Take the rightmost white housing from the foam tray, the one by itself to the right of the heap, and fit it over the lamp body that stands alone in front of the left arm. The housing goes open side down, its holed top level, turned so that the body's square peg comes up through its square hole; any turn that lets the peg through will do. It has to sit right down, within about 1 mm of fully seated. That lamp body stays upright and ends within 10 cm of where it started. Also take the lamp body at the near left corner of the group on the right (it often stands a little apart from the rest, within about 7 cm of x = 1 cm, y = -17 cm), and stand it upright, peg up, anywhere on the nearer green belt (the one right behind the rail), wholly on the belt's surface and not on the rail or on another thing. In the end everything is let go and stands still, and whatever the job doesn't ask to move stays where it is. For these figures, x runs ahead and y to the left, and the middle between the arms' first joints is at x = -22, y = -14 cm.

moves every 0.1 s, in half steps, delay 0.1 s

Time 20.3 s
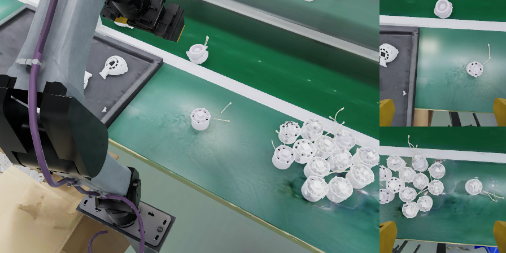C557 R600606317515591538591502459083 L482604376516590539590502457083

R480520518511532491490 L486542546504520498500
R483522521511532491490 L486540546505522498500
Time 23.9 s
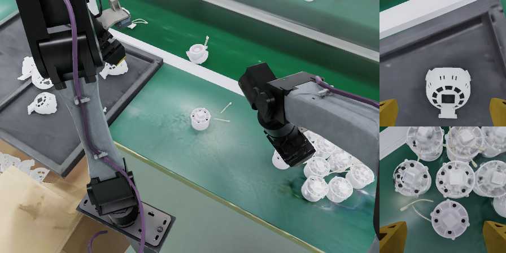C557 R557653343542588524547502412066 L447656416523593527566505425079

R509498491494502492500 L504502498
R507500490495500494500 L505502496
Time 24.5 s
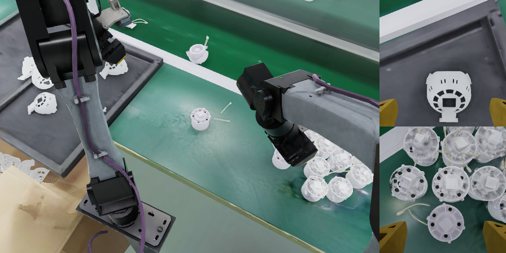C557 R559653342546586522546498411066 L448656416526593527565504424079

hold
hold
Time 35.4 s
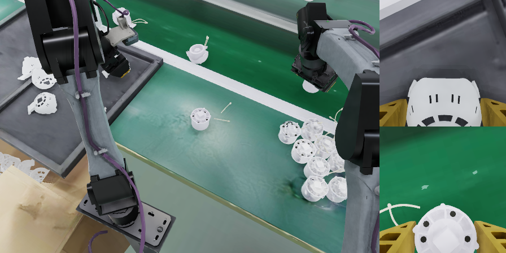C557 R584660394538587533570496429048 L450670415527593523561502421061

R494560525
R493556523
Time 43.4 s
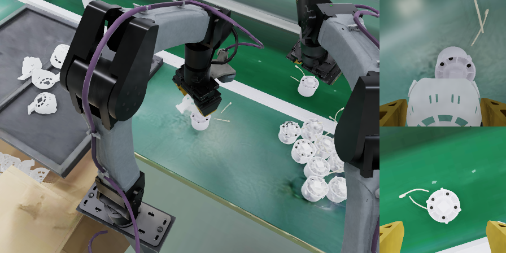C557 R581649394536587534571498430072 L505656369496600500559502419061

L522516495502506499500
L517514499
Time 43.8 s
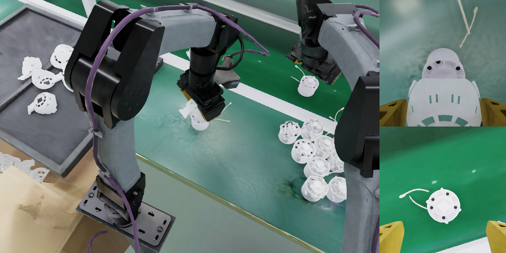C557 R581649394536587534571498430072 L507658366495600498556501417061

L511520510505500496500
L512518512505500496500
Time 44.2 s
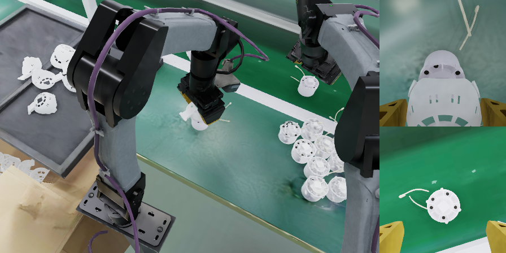C557 R581649394536587534571498430072 L507661366494600497556501417061

L512506512506500495500
L512502512506500495500
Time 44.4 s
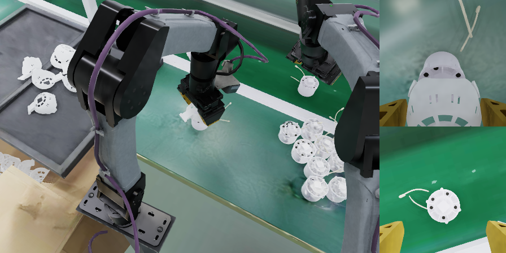C557 R581649394536587534571498430072 L507662366494600498556501417061

L511502510505500496500
L509502511505500496500
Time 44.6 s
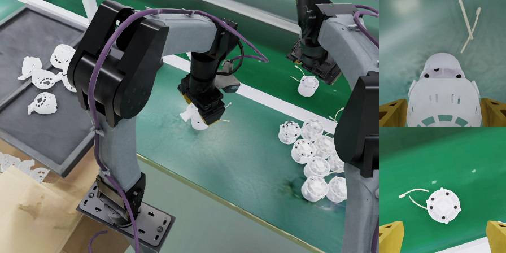C557 R581649394536587534571498430072 L507662366495600498556501417061

L509502511505500496500
L509502509
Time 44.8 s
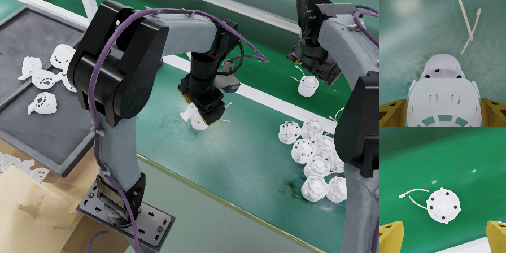C557 R581649394536587534571498430072 L507662367495600498556502417061

L507500506
L503500503
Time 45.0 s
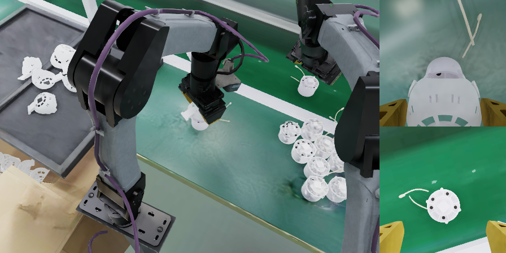C557 R581649394536587534571498430072 L508662367496600500556502417061

hold
hold
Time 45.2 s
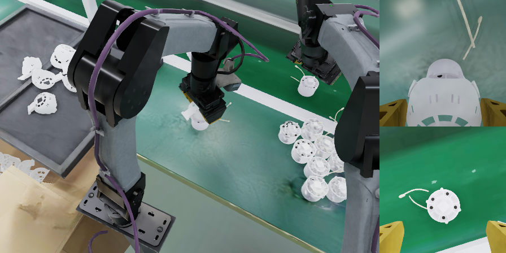C557 R581649394536587534571498430072 L508662368496600500556502417061

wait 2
L501506497
L501510497
L501516497
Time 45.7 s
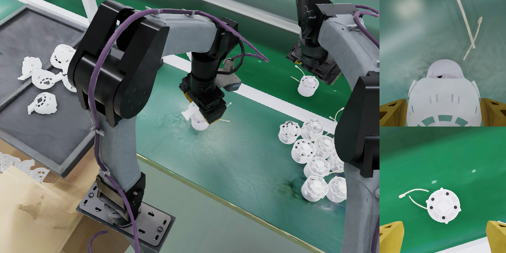C557 R581649394536587534571498430072 L508662368496600500556502417061

L502520499
L503522501
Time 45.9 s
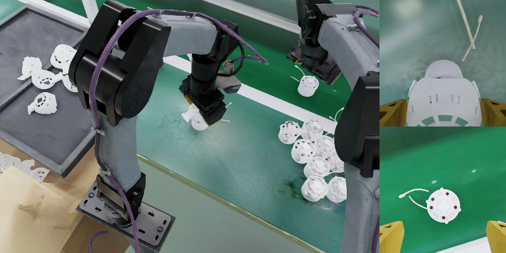C557 R581649394536587534571498430072 L508664367496600500556502417061

L503522501
L502522504
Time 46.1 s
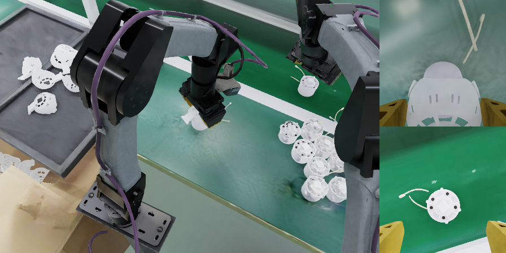C557 R581649394536587534571498430072 L508666367496600499556502417061

L502520505
L502514505
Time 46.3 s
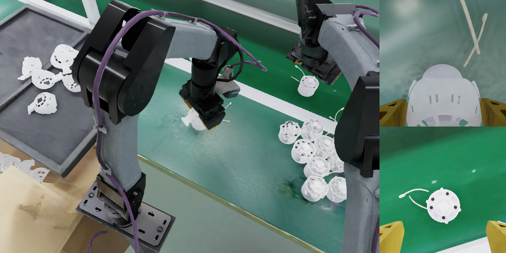C557 R581649394536587534571498430072 L508668367496600499556502417061

L502512505
L502514504
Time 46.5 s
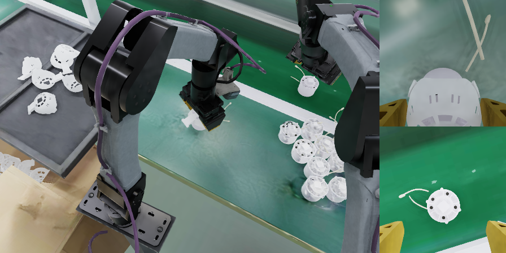C557 R581649394536587534571498430072 L508669367496600500556502417061

L502514504
L501514502
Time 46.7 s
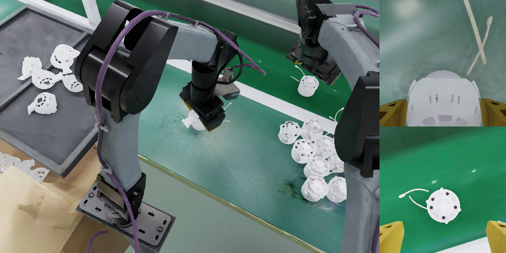C557 R581649394536587534571498430072 L508670367496600500556502417061

L501514502
L501510502
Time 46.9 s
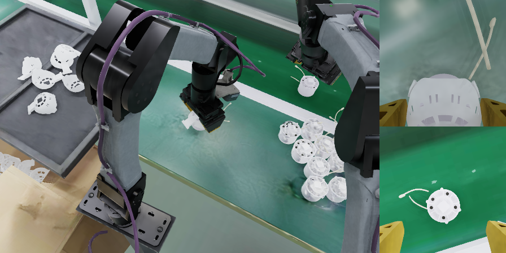C557 R581649394536587534571498430072 L508671367496600500556502417061

L500508500
L499508498
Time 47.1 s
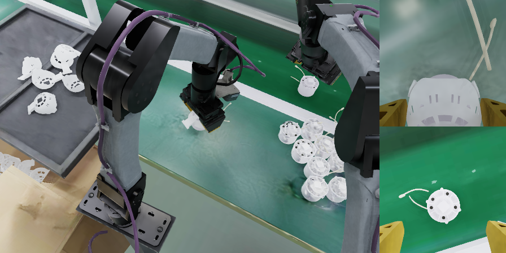C557 R581649394536587534571498430072 L508671367496600500556502417061

L497508499
L497508497
L498508496
L497508497
L498508496
L497508497
L498508496
L498508496
L498508496
L497508497
L497508497498500501522
L498508496498500501522
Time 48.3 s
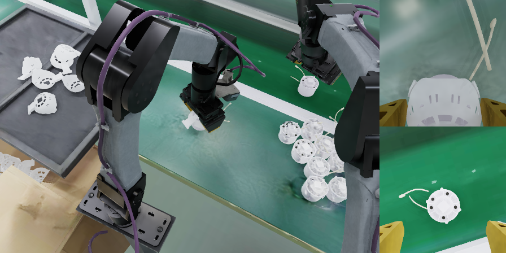C557 R581649394536587534571498430072 L508671367496600500556502417065

L500504500500500500514
L502494504
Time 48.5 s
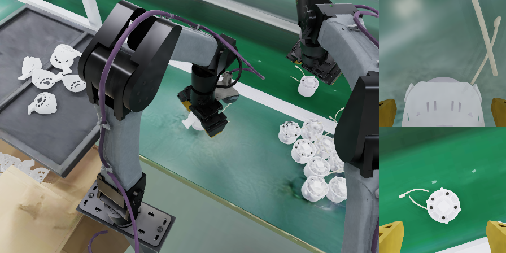C557 R581649394536587534571498430072 L508673367496600499556502417082

L502492505
L502492504
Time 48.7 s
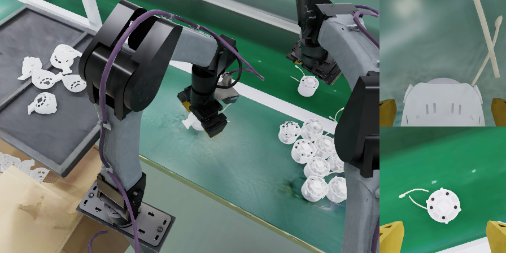C557 R581649394536587534571498430072 L508673367496600499556502417082

L502474504
L502458504
L502418504
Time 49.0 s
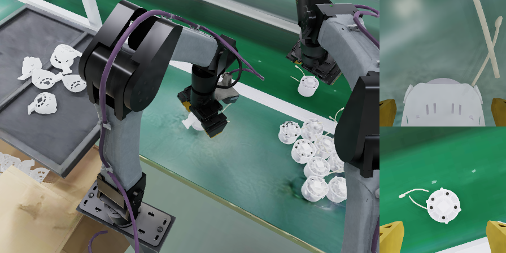C557 R581649394536587534571498430072 L508673367495600499556502417082

L502378504
L502372504
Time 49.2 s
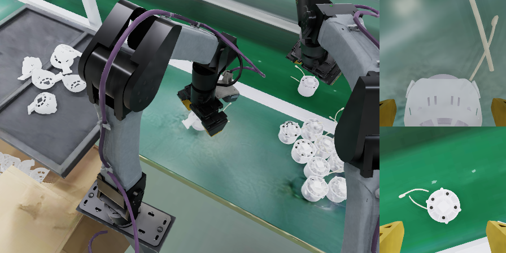C557 R581649394536587534571498430072 L508669367495600499556502417082

L496388495
L487434482495500504500
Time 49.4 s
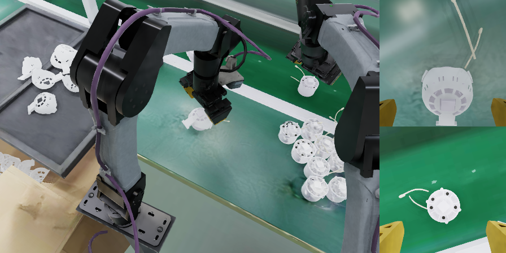C557 R581649394536587534571498430072 L510660370498600503556503417082

L484464479492500506500
L487476482495500504500
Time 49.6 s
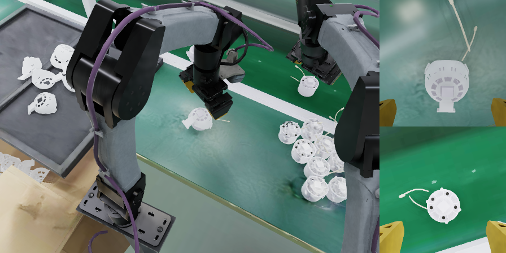C557 R581649394536587534571498430072 L509657369497600502556503417082

L493476490
L496476495
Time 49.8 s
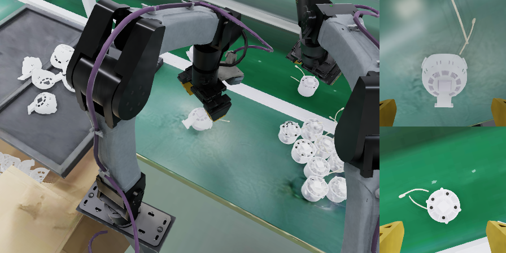C557 R581649394536587534571498430072 L509656368496600500556502417082

L498476496
L499476498
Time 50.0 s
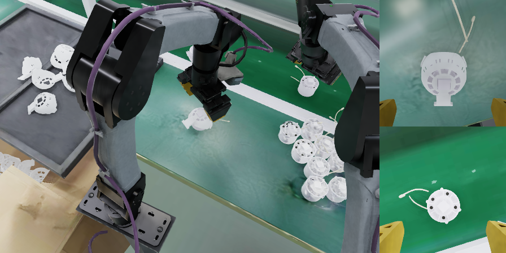C557 R581649394536587534571498430072 L508656367495600499556502417082

L500480500
L500488500
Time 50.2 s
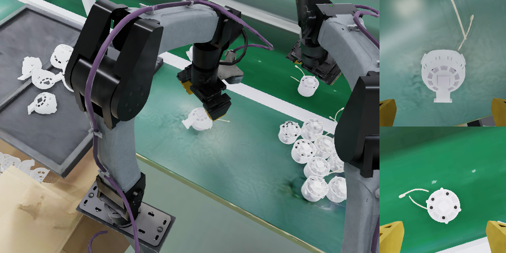C557 R581649394536587534571498430072 L508655367496600500556502417082

L500496500
hold
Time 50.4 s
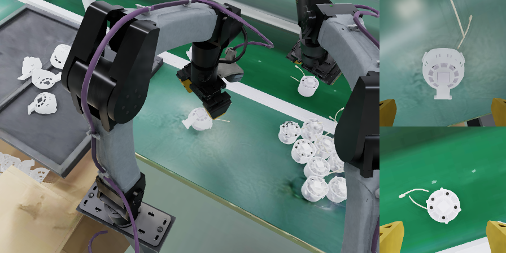C557 R581649394536587534571498430072 L508653367496600500556502417082

hold
hold
